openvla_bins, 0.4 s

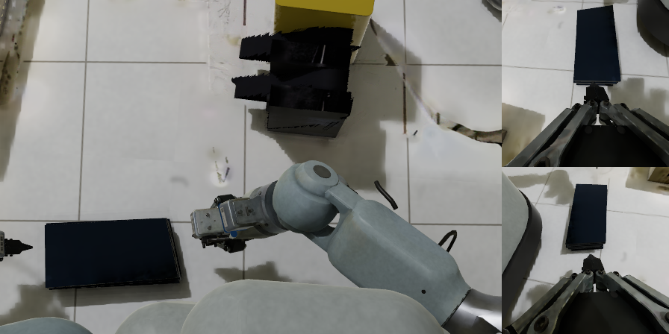R -92 115 1329, -58 24 78, -20 -97 15, 0. L -377 136 1330, 59 9 81, 7 98 -16, 0. Camera 1434, 0 -16 -99

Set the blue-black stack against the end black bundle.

120 131 128 129 128 124 0 121 133 127 128 126 129 0
